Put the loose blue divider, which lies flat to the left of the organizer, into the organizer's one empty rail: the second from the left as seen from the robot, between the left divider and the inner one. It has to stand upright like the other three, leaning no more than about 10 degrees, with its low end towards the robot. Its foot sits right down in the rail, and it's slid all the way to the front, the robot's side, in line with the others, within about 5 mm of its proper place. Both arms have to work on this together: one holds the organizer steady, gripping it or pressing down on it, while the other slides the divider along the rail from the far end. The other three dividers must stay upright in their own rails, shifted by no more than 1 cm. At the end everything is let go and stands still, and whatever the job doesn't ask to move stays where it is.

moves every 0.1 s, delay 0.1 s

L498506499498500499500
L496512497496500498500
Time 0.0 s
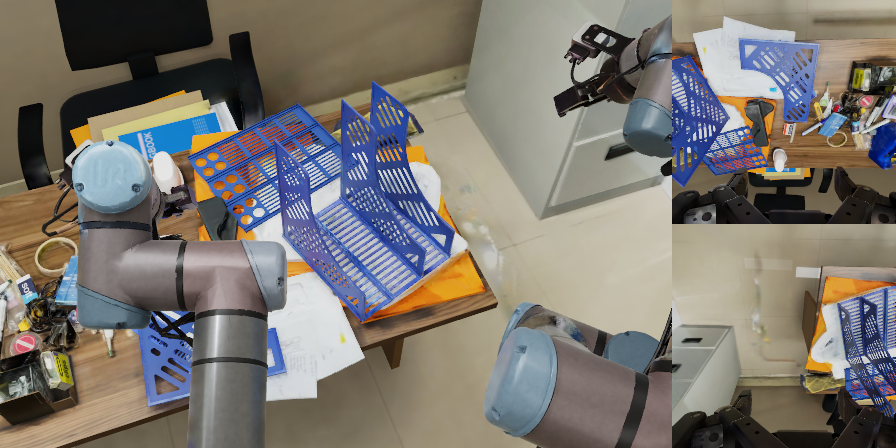C554 R599718464482587545407499464088 L431716403486587547405502468087

L491527493493500496494
L487540490489500493494
L481558482485500488488
L476573475482500483488
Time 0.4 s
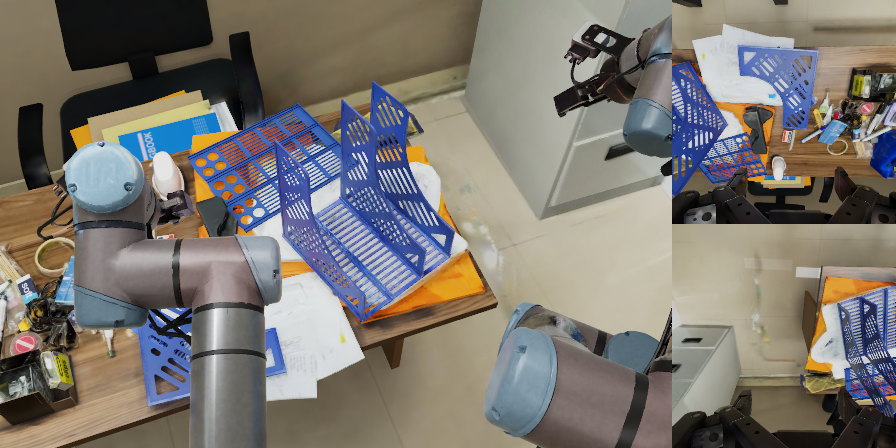C554 R599718464482587545407499464088 L428723401489591541405503468085

L474581468482499478484
L474584463483498475487
L475583458486496470482
L477581455489495467486
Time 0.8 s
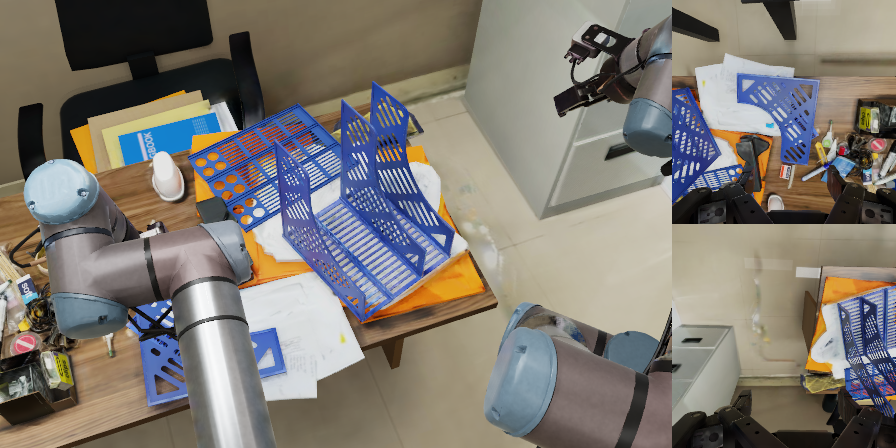C554 R599718464482587545407499464088 L422742393506596526407515465073

L479576453495492465482
L480571452499490463486
L482562454505487464482
L483555456508485465487
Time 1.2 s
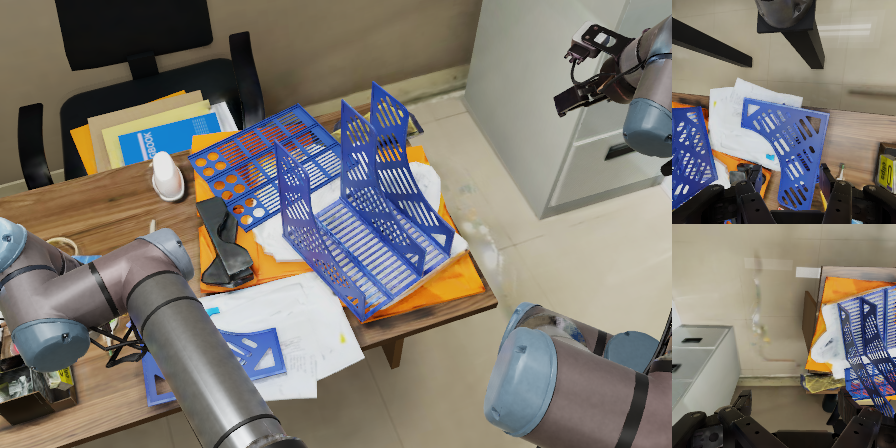C554 R599718464482587545407499464088 L417761382533592523418540458059

L482549458513482466482
L481544459517480468486
L480545464520480470485
L480546469521480473489
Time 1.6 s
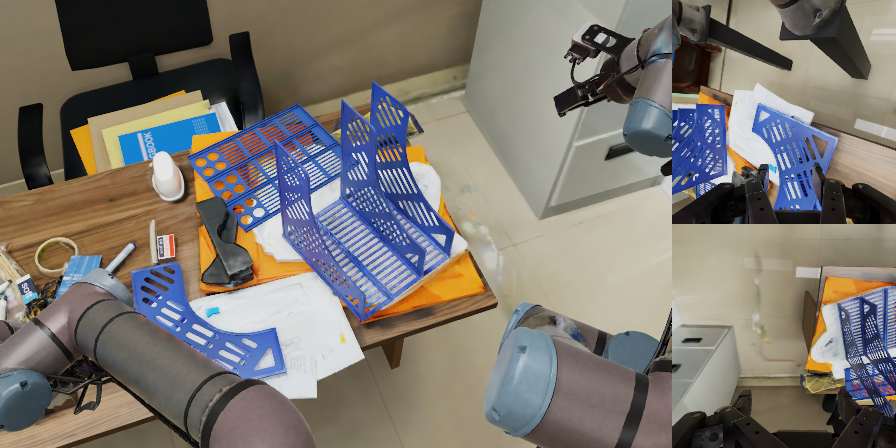C554 R599718464482587545407499464088 L413773372552576538439565454045

L483552478520483477490
L486557485518486481494
L492565492516490484500
L497571497514494486500
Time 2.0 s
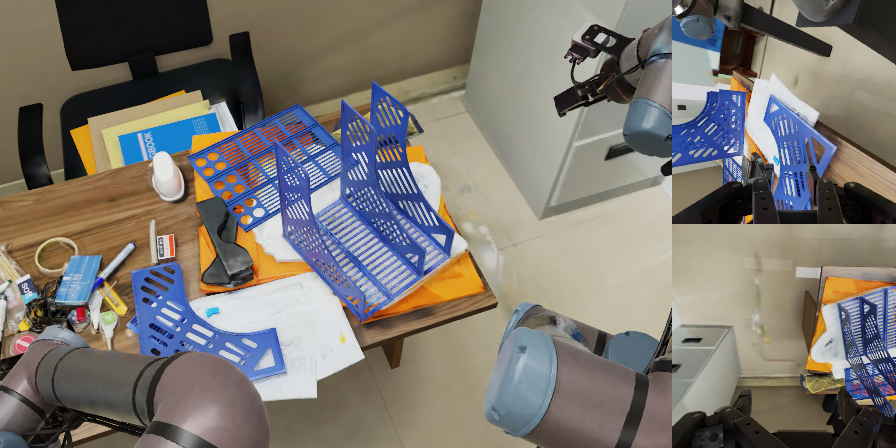C554 R599718464482587545407499464088 L409786367558558557459582459036

L502567499512496489500
L506561500510498491500
L507548500508498493500
L507537500506499495500
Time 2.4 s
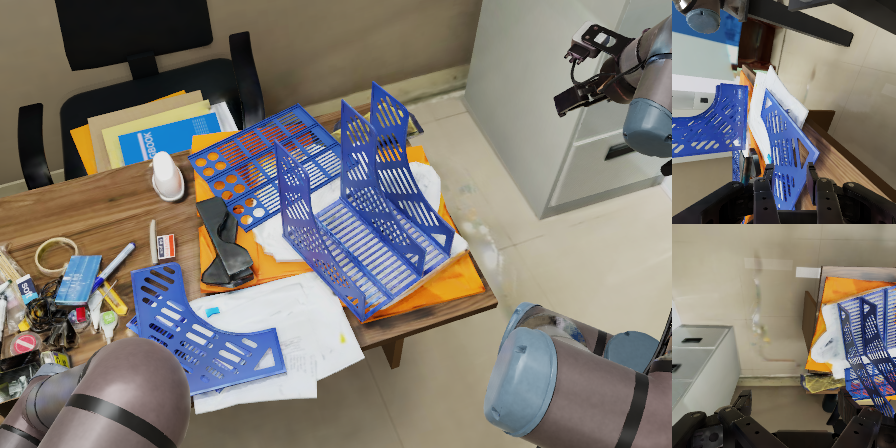C554 R599718464482587545407499464088 L410801367561546564468589466035

L505524500504499497500
L503514500502500498500
L501508500
L500504500
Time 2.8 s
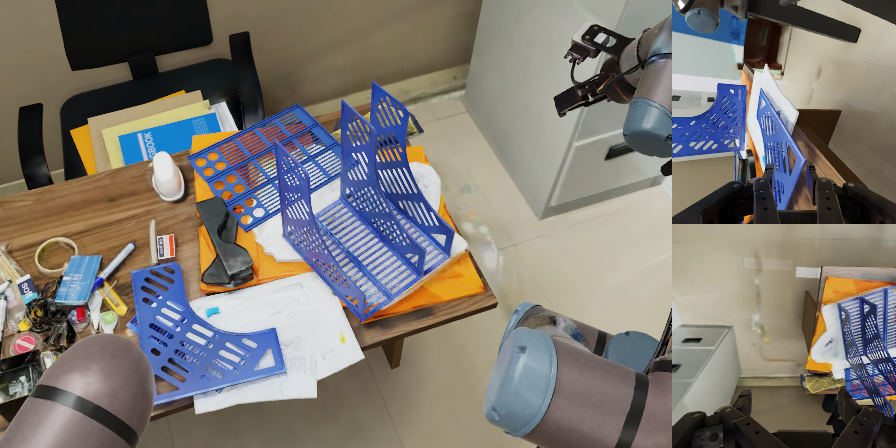C554 R599718464482587545407499464088 L411807367562543565471590469035

hold
hold
hold
hold
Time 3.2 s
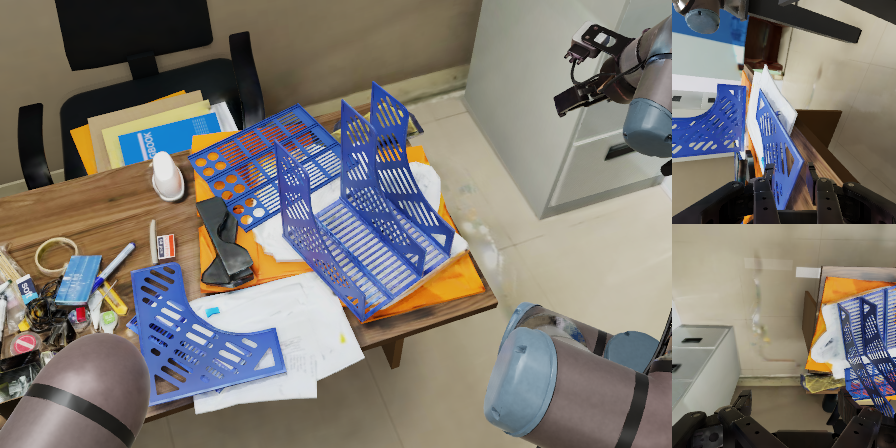C554 R599718464482587545407499464088 L411807367563542565471591469035

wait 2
L502502502
L504505504
L508511507501499500500
L511517511
L515521514
L517523517
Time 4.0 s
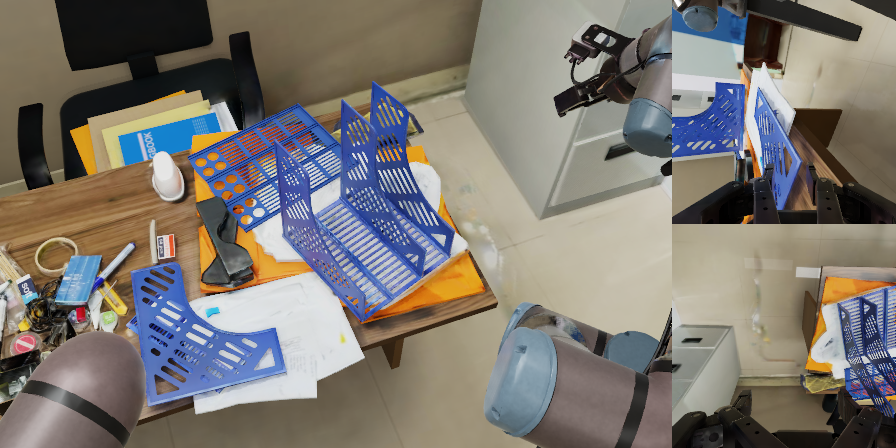C554 R599718464482587545407499464088 L412810369562542566471591469035

L519519518
L520515519
L518510518
L517506516
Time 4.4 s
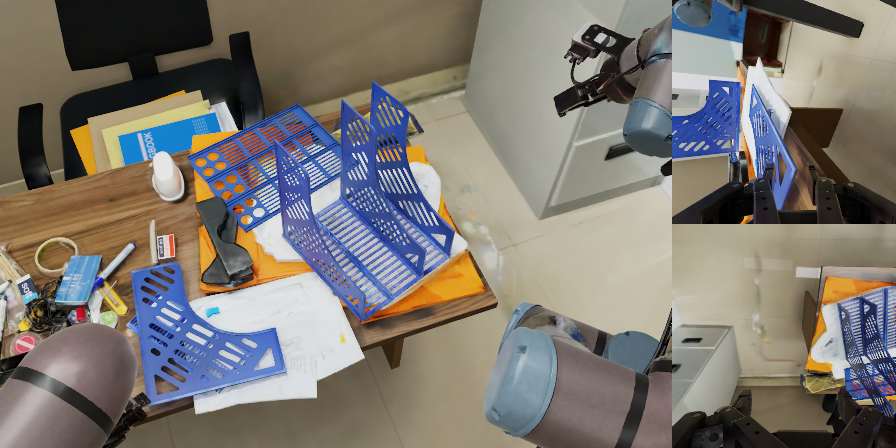C554 R599718464482587545407499464088 L416815373562542566471591469035

L513504513
L511502510
L507501506
L505501503
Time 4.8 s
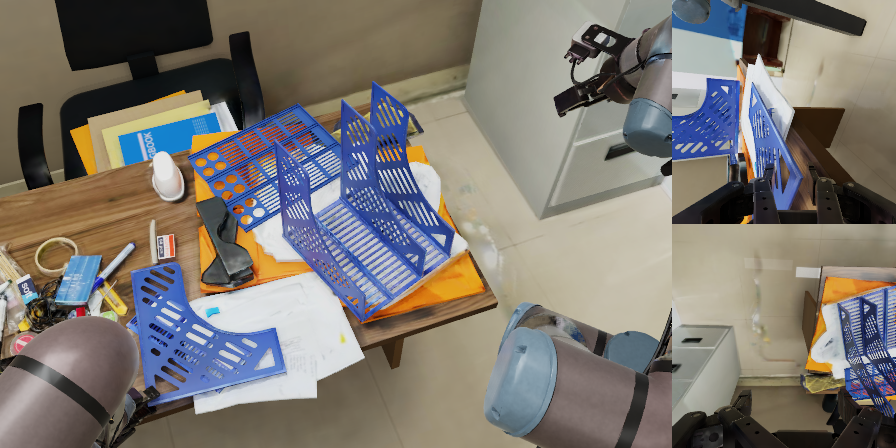C554 R599718464482587545407499464088 L419815376562542567471591470035

L504501501500500500465
L503501500500500500465
L502501500500500500465
L502501500
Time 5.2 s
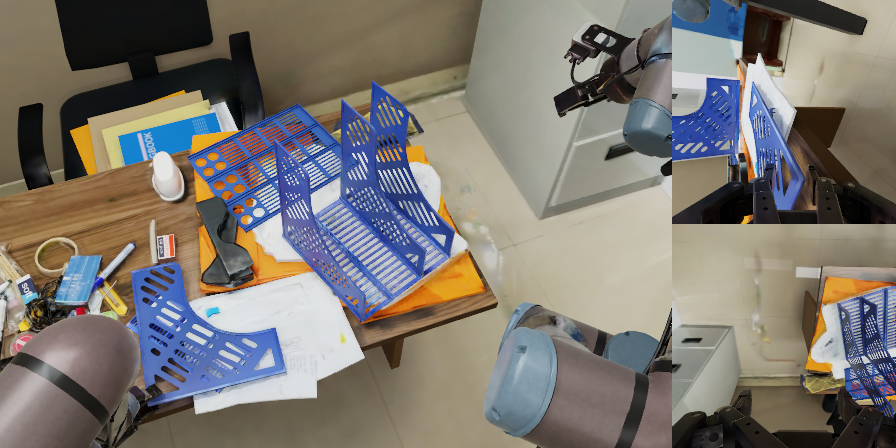C554 R599718464482587545407499464088 L420815377562542567471591470028

L501500500500500500472
L501500500500500500485
L500500500500500500485
L500500500500500500485
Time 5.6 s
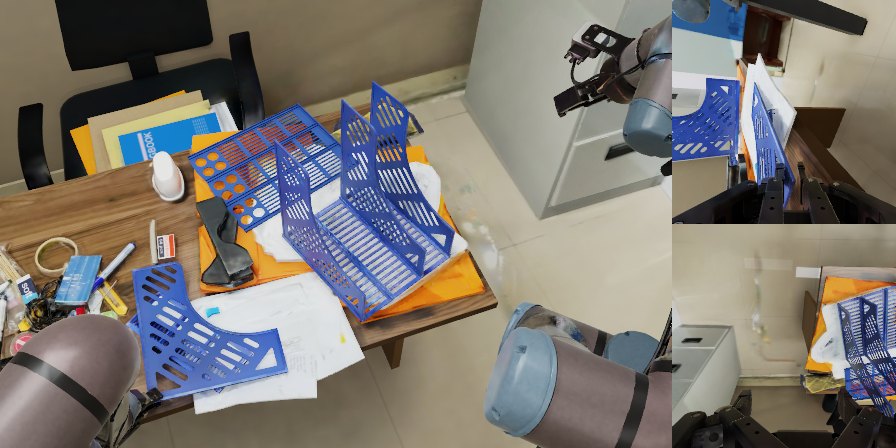C554 R599718464482587545407499464088 L420815377562542567471591470015

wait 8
R496500502500499501500 L500496500500500499490
R492499503500498502500 L500493500501500498490
R477498508501496505500 L500484500503500497490
R465496513501493507500 L499477500505500495490
R446494517501490511493 L499464500508500493490
R432493519501488513493 L499454501510500490490
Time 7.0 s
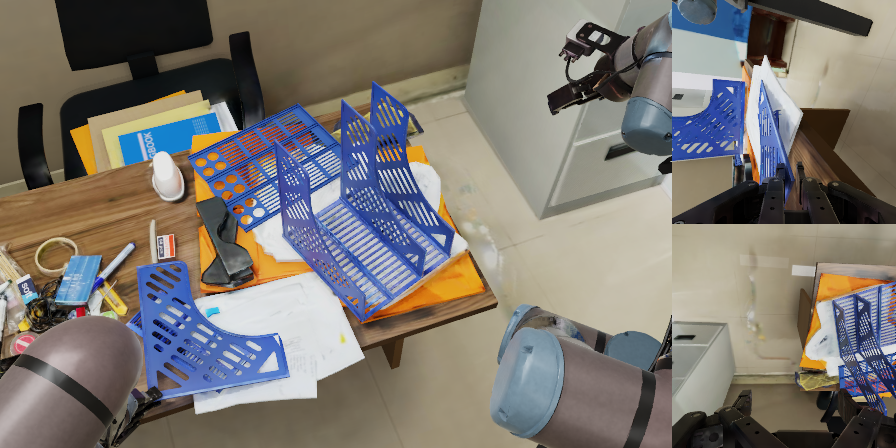C554 R593718466476586545408495461088 L420812376563538567474593472013

R419492518500486516489 L500445501513500488490
R410492516499485517489 L500439501514500486489
R401491510498483519489 L500435502517502486490
R394491505497482519491 L499433502519504486491
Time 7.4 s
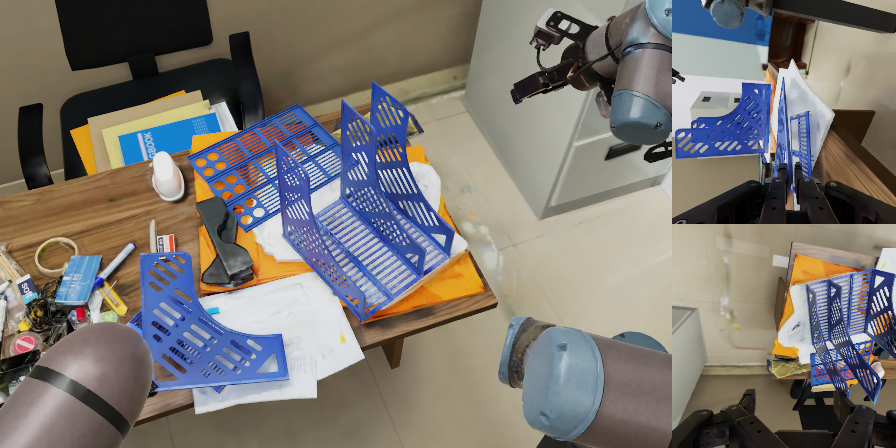C554 R573716470460582541415483450078 L420799377567524570484597482009

R391491498496481519490 L499439504521509488491
R391491492495481519491 L498444504523512491491
R391492484493481518490 L499452506524516494491
R392492478492481518492 L499457507525520496491
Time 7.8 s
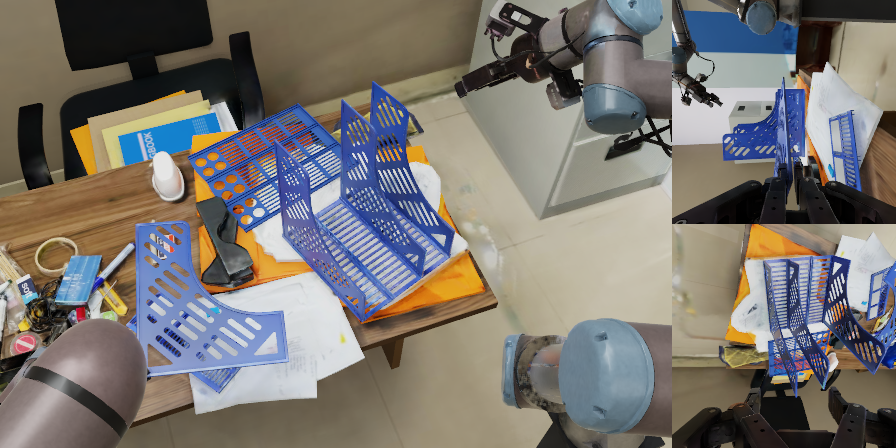C554 R547714469442576530427469439070 L420785377574505567492600501009

R393493471491481517490 L499461507526521497491
R394493465490481517492 L499464507526522498491
R393493456488481516490 L499465507526523498491
R392493448487480516492 L499466507527523499491
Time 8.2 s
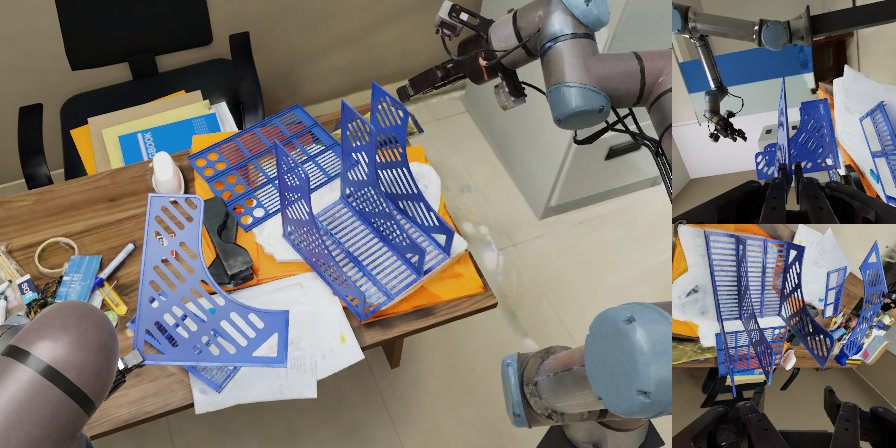C554 R522712462428568514443454432061 L420776379585491552496597523009

R395494441486480515490 L499467507526523499491
R398494435485480514492 L499468507526523499491
R404495431485480513491 L499468507526523499491
R410496427485480512492 L499468507526524499491
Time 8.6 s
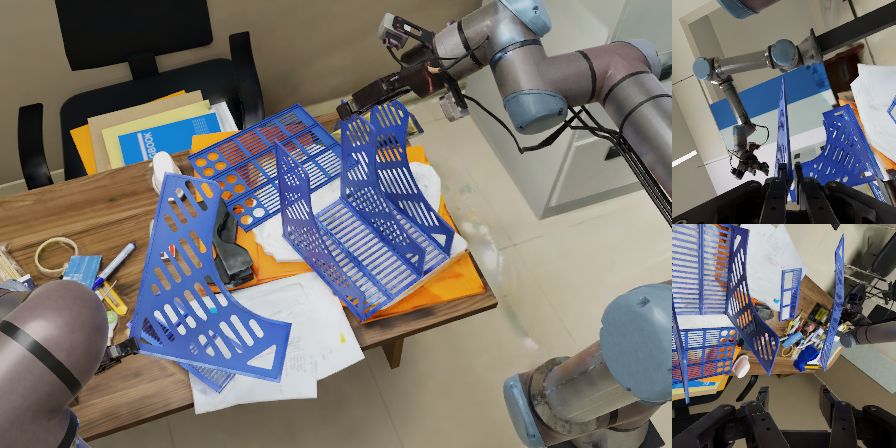C554 R497711448419559494461440430053 L420768381593482531503590544009

R421497429486482510492 L499470506524522499491
R431497432487483509494 L499473506522520499491
R447498445489487506495 L499479505518516499491
R461498458492490505500 L499484504514513499491
